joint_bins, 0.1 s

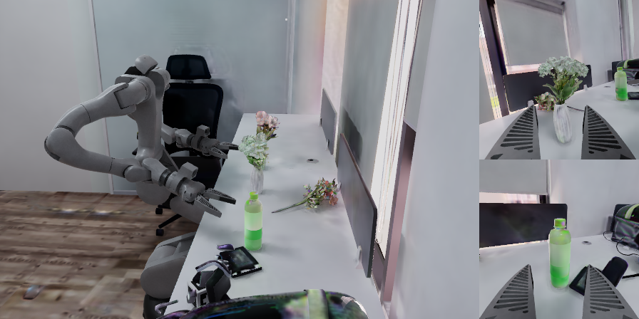R joints -157 -48 14 -141 42 13 -48, 390 -418 133, 91 -32 -26, -34 -94 0, 100. L joints 146 32 -1 -133 -8 -23 -7, 348 89 165, 84 -54 -2, -54 -83 -14, 88. Camera 590 -1761 809, -10 93 -34, 99 11 0

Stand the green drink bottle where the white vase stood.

135 126 128 132 133 126 129 197 128 128 128 128 128 128 128 192
